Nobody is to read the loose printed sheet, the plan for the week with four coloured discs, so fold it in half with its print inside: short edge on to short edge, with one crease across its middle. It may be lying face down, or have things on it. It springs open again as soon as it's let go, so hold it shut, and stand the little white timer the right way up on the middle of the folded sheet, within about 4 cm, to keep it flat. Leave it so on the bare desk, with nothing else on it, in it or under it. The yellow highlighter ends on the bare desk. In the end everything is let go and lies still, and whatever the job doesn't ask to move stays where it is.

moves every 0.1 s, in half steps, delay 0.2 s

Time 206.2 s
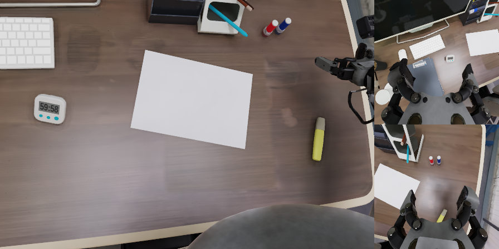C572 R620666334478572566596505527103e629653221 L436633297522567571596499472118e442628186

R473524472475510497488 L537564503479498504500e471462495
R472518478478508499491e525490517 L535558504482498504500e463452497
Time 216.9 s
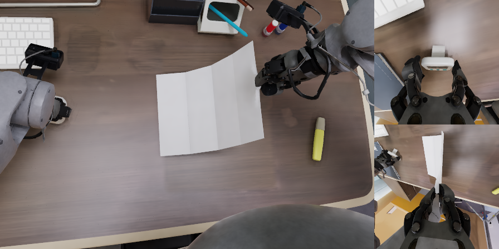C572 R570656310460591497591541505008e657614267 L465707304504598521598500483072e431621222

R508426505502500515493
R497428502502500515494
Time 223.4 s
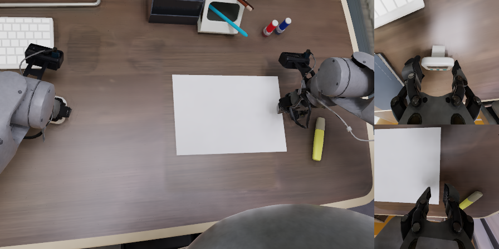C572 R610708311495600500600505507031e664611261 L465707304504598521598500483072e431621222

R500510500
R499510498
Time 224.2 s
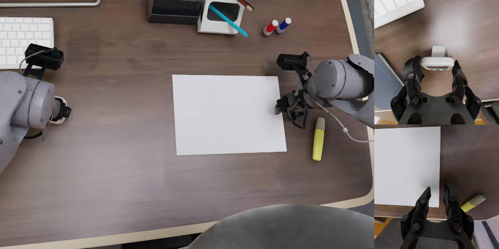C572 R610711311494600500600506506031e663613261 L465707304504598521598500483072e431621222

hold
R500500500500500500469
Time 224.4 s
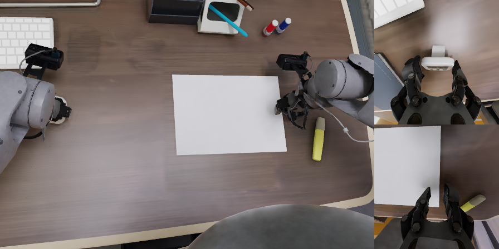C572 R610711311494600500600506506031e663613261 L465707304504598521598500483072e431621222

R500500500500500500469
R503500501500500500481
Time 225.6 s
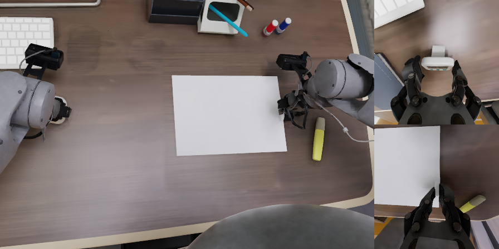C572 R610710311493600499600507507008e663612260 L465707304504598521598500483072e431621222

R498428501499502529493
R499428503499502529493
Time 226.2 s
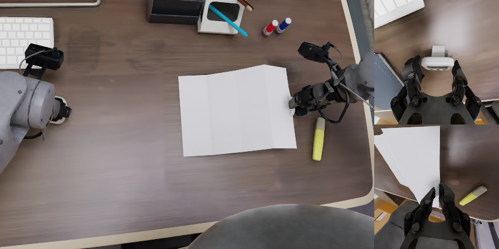C572 R608693311467594498594533506008e671605252 L465707304504598521598500483072e431621222

hold
hold
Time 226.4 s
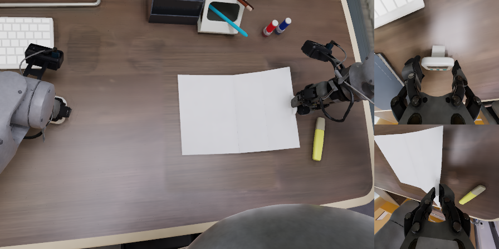C572 R608692311466594498594534506008e672604252 L465707304504598521598500483072e431621222

hold
hold
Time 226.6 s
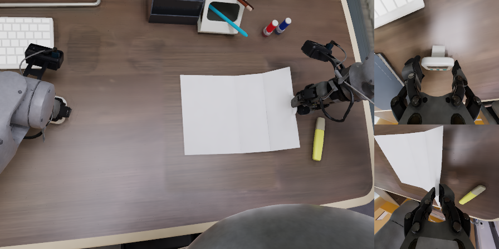C572 R608692311466594498594534506008e672604252 L465707304504598521598500483072e431621222

hold
R488472500501500502493
R478444499500500504493
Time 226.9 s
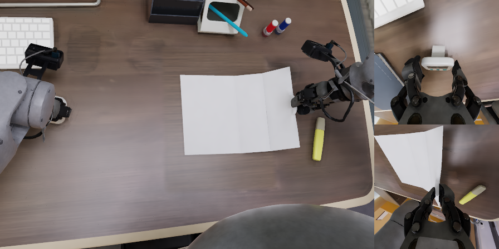C572 R608692311466594498594534506008e672604252 L465707304504598521598500483072e431621222

R485454502
R487456501502500503493
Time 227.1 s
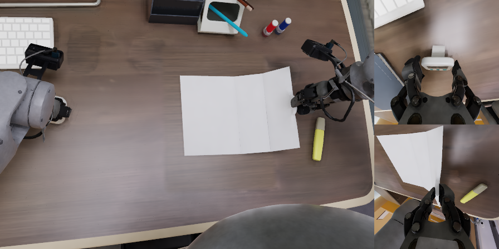C572 R606689310465594498594535505008e672604252 L465707304504598521598500483072e431621222

R480444498499500503493
R475434501500498504493
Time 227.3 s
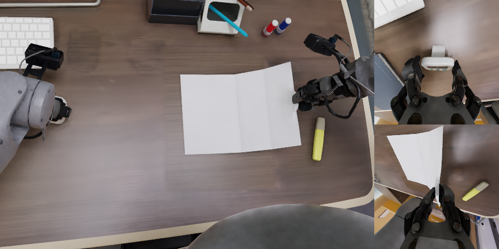C572 R605684310464593498593536506008e673602252 L465707304504598521598500483072e431621222

R471436502501500506493
R467436500501500506493
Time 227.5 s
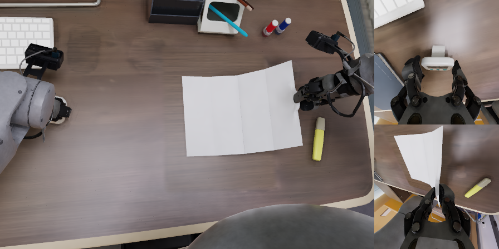C572 R602678310463593497593537506008e673601251 L465707304504598521598500483072e431621222

R465438501501500506493
R462440503501500506493
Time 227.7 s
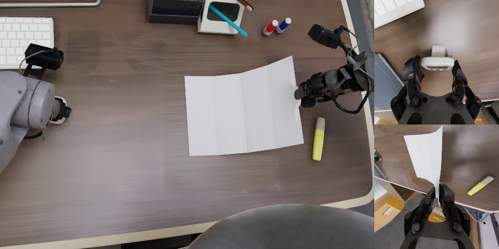C572 R599672310461592497592539505008e673600252 L465707304504598521598500483072e431621222

R457440499501498506493
R457442499501498506493
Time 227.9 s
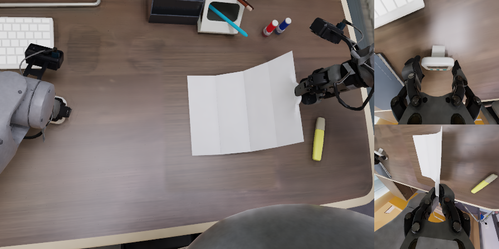C572 R596666310459591497591541505008e673599252 L465707304504598521598500483072e431621222

R460440499501500509493
R462436500501500509493
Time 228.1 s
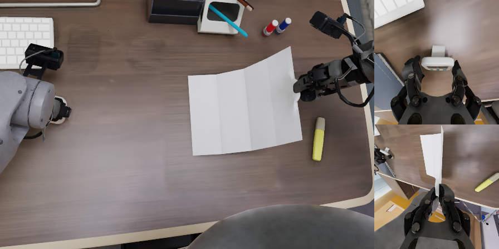C572 R592660309457590497590543505008e672599254 L465707304504598521598500483072e431621222

R468438501501498509493
R472434501502498511493
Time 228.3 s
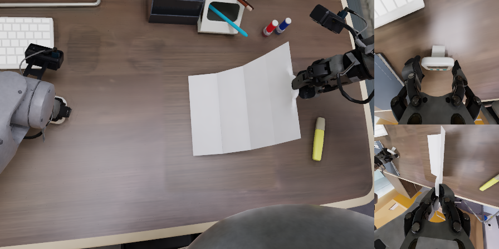C572 R588654309454589497589546505008e672598255 L465707304504598521598500483072e431621222

R479430501500500512493
R482432502502500511493
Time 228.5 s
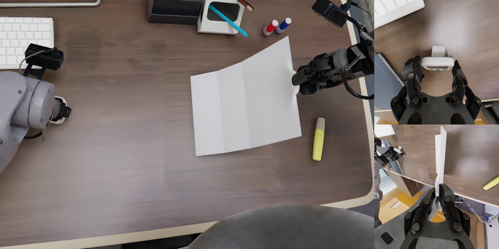C572 R585648309451587497587549505008e671598256 L465707304504598521598500483072e431621222

R463450502501500506493
R442466498500500504493
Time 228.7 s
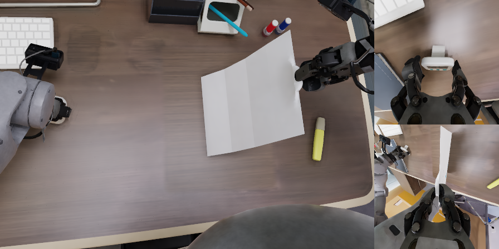C572 R583641309448585496585552505008e671597257 L465707304504598521598500483072e431621222

R433500495500498500493
R437530494501498494493
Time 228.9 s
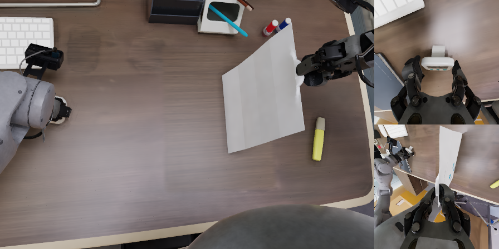C572 R579637309447584497584554504008e670597259 L465707304504598521598500483072e431621222

R444544493500498493493
R443548491500498493493
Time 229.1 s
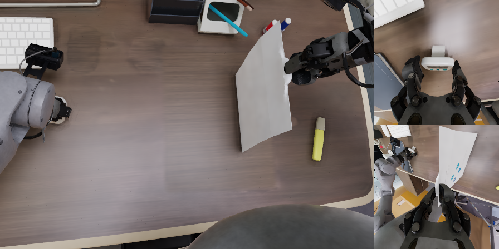C572 R573637309447585497585553505008e667598263 L465707304504598521598500483072e431621222

R442548494500498493493
R444546493500498493493e459510540
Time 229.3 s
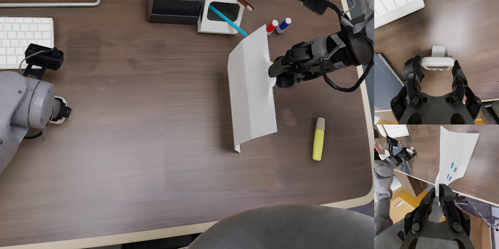C572 R567641308449586498586551505008e663601267 L465707304504598521598500483072e431621222

R443546496499500491493e462478545
R443546496501500490493
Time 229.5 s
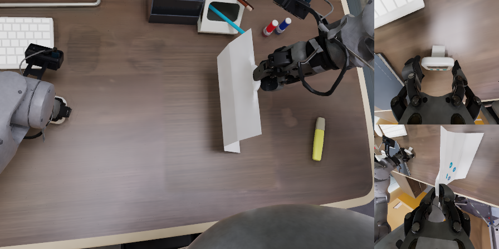C572 R561646308451587498587549505008e659602270 L465707304504598521598500483072e431621222

R450542498503498489493
R448542497501498490493
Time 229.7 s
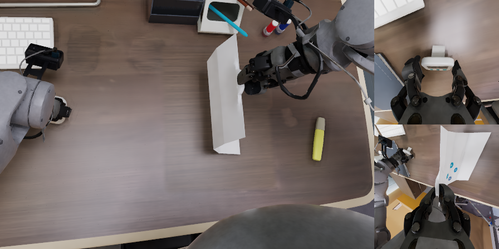C572 R555651307453588497588547505008e656600275 L465707304504598521598500483072e431621222

R442542498502498492493
R444542497502498492493
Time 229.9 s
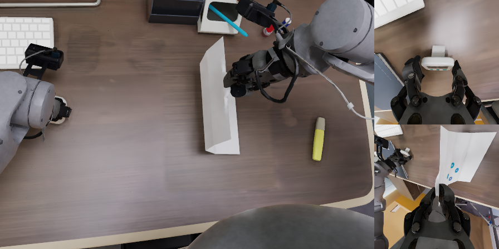C572 R550655307456590498590544505008e651597279 L465707304504598521598500483072e431621222

R443542496499498491493
R441544497501500490493
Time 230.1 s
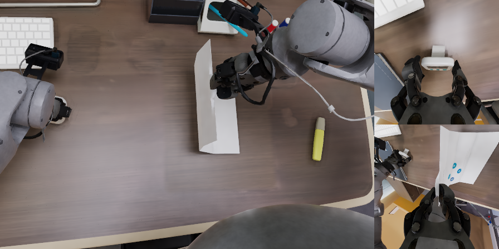C572 R545659307459591498591542506008e645596283 L465707304504598521598500483072e431621222

R444542497502500492493
R445542494502498492493 L500480500
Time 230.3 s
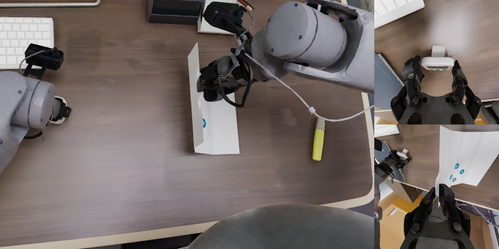C572 R539663306461592498592539505008e639595286 L465707304504598521598500483072e431621222

R441544497500498493493 L500460500
R444544493499498491493 L499448506
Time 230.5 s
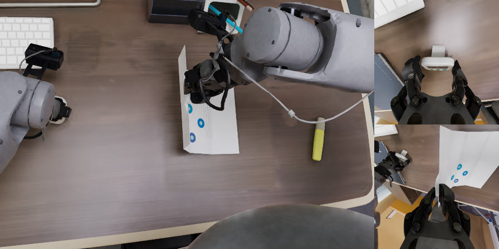C572 R533667306464593499593536506008e632595289 L465707304504598521598500482072e431621222

R486536497501500497493e470490509 L511440507
R526528500 L525434506503502501490
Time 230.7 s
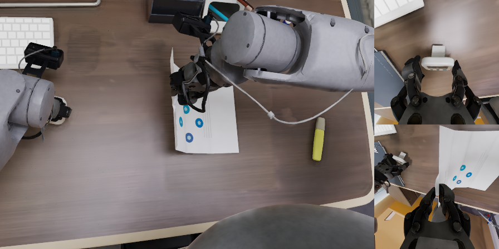C572 R528671306466594498594534506008e626595291 L465703303504598520598500482072e430619221

R546522509501502502493 L529438508
R556512510499502506493 L545458507502504499490
